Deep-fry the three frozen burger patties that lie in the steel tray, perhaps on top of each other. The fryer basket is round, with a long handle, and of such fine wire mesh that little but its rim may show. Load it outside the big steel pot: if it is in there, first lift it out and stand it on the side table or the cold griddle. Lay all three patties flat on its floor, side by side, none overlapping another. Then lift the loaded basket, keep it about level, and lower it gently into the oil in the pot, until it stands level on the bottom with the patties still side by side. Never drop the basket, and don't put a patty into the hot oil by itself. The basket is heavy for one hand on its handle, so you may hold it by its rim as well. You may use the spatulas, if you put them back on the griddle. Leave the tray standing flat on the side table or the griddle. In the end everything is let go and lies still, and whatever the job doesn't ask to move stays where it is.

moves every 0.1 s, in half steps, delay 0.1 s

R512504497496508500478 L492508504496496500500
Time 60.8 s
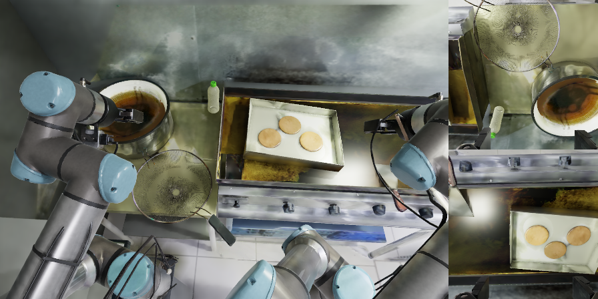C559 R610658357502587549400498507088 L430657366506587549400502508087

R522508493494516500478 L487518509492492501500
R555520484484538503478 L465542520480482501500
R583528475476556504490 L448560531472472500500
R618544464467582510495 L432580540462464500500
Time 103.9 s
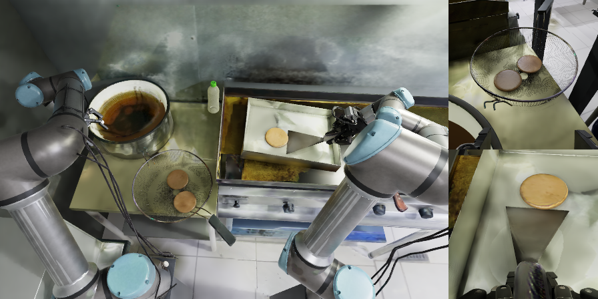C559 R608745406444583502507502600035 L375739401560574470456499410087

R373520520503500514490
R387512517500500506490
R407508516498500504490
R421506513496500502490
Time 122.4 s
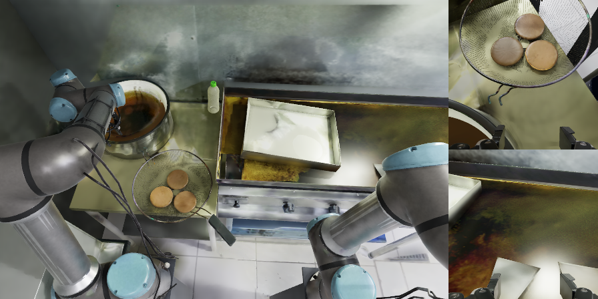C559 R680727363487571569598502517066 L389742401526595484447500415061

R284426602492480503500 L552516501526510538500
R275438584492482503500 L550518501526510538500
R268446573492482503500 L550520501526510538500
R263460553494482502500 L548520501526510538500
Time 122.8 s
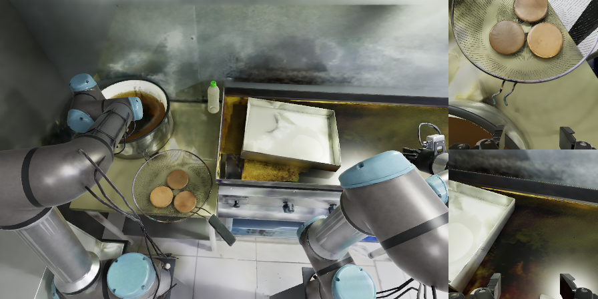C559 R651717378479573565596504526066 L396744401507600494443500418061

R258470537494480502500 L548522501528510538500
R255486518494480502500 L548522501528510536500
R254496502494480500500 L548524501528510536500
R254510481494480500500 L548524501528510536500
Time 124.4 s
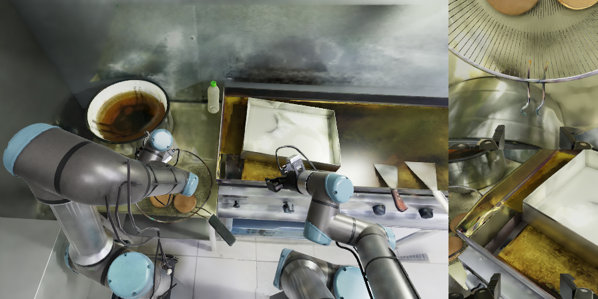C559 R544734355460578547583509555066 L416757402457581541431500427061

R319598357494480498500 L504504500
R322598355494480498500
R326600353494482498500
R343592364494484500500
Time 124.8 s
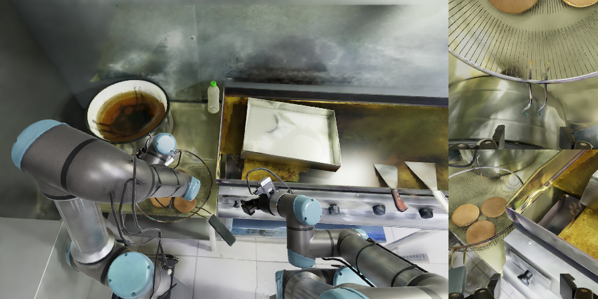C559 R519747337457580541578510562066 L417757402455579543431500428061

R358584375494484500500
R390568401496488500500
R415550427498490500500
R447532453498494500500
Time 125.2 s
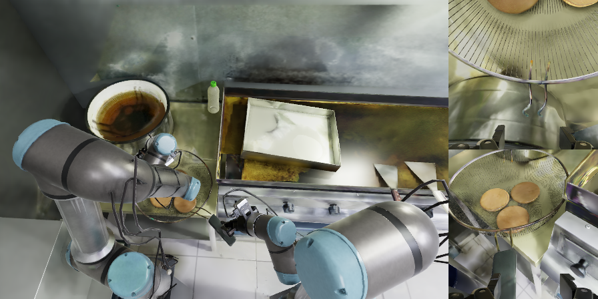C559 R503757322454581536574512566066 L417757402455579543431500428061

R468520474
R483510487
R492504495
R496502498
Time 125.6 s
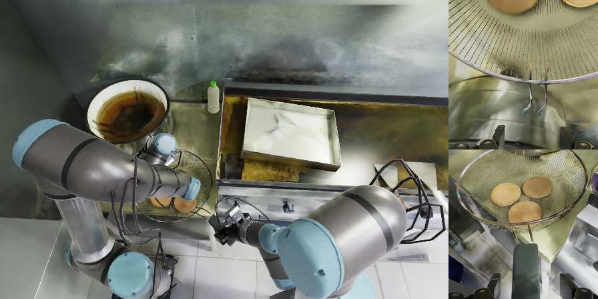C559 R499759319454581535573512567066 L417757402455579543431500428061

hold
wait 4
R496506504 L496506502
R492512506 L492512506
R481530513500500500494 L481530513
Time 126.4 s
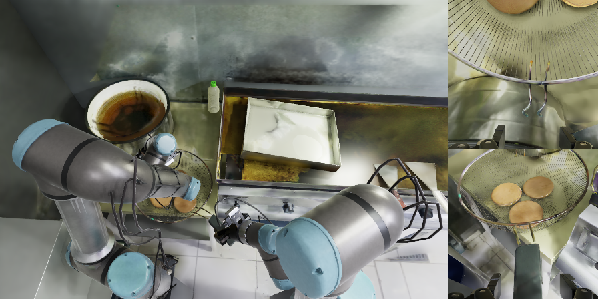C559 R499759319454581535573512567066 L417758402455579542431500428061

R471546520500500500494 L471548522
R465554524500500500493 L460566531
R465558524 L452580535
R471550522 L452578535
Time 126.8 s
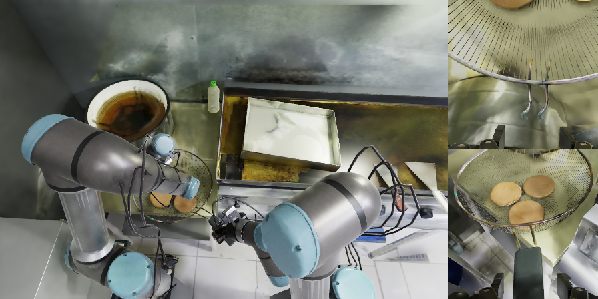C559 R496764321454581535573512567060 L414762405455579543431500428061

R477542517 L456574533
R485530511 L466558526
R490518507 L473546522
R494510502 L483532513
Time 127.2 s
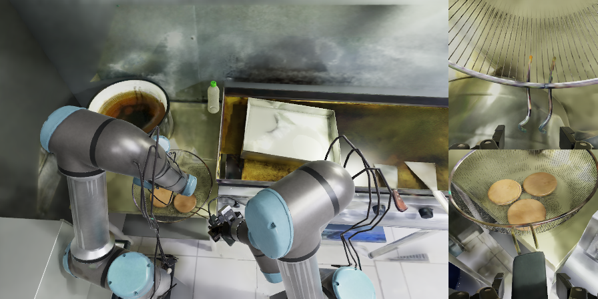C559 R493769324454581535573512567059 L408771409455579543431500428061

R496504502 L491520509
R498502500 L494512504
L498506502
R500502500500500500460 L500504500500500500460
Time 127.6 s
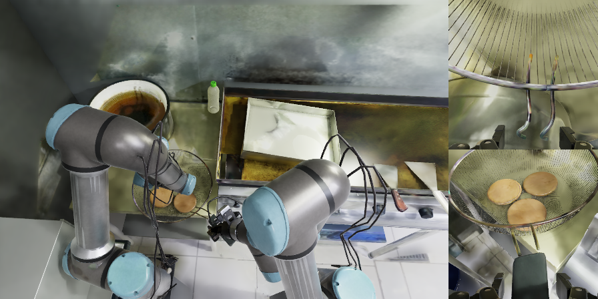C559 R492770324454581535573512567059 L407773410455579543431500428061

R500502500500500500460 L500504500500500500460
R500502500500500500460 L500504500500500500460
hold
R500500500500500500460 L500502500500500500460
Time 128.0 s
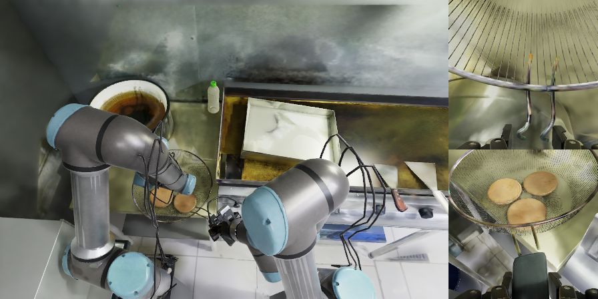C559 R492770324454581535573512567040 L407774410455579543431500428041

R500500500500500500463 L500500500500500500465
R500500500500500500463 L500500500500500500465
R500500500500500500463 L500500500500500500465
R500492498 L500492500
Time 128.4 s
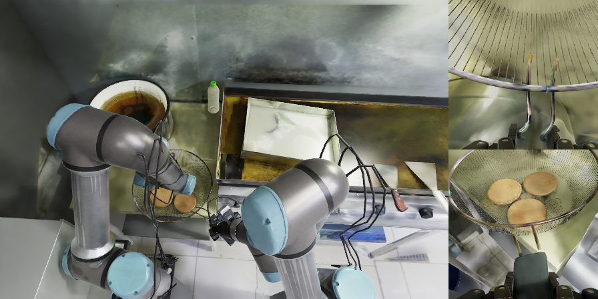C559 R492770324454581535573512567037 L407774410455579543431500428035

R500482498 L498482498
R494456496 L494458496
R488432493 L488432493
R488398493 L485396491
R488370493 L485368491
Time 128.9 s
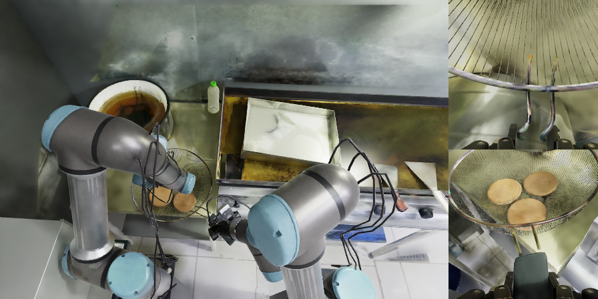C559 R491765323454581535573512567037 L406769410455579543431500428035

R490346495 L490344493
R494330494 L494328494
R496320500 L494320498
R496314504 L494314504
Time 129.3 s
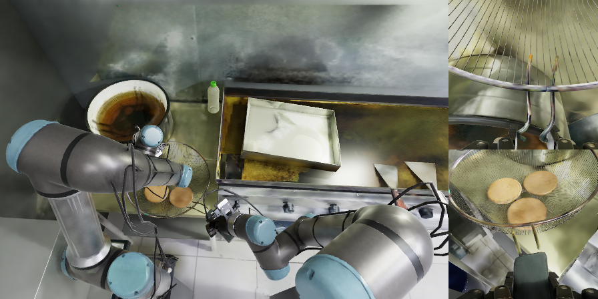C559 R490749323454582535573512567037 L405753409455579543431500428035

R488316527 L479318521
R479320549500496500490 L466322538500498500490
R464348592500492500490 L438350568500492500490
R450374629500488500490 L414376592500488500490
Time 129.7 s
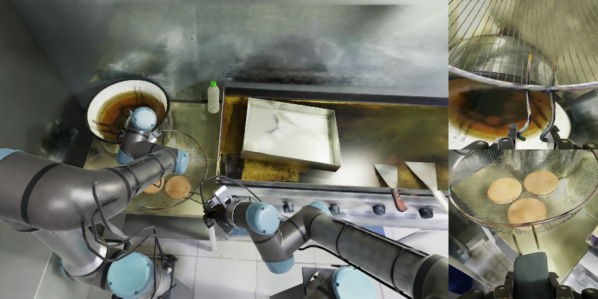C559 R488726327454582535572512568037 L402730413455579542431500427035

R440414664502484500490 L391414613500484500490
R432444689502480500490 L376446626500480500490
R429468707502478500490 L366470633500478500490
R428484717500476500490 L360484635500476500490
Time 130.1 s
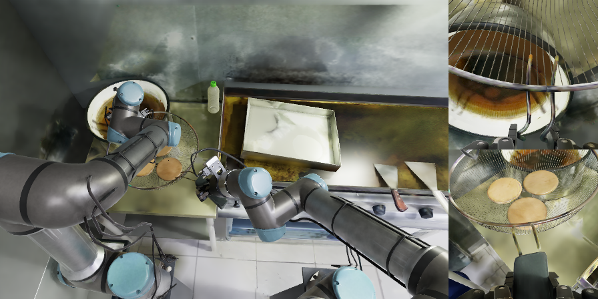C559 R482716344452582532569512572037 L391720425453579539436500424035

R426492725500474502490 L356492635500474500490
R426496729500474502490 L356496633500474500490
R424496731500474502490 L358498633500474498490
R422498731500474502490 L358498633500474498490
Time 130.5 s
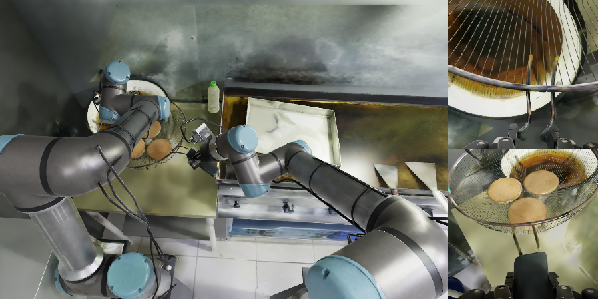C559 R472715374449582526559512579037 L372719443448579534445500416035

R420498731500474500490 L362500633500474498490
R418498730500474500490 L364500635500476500490
R414498726502478500490 L368500637500478500490
R412498720502480502490 L371498640500480500490
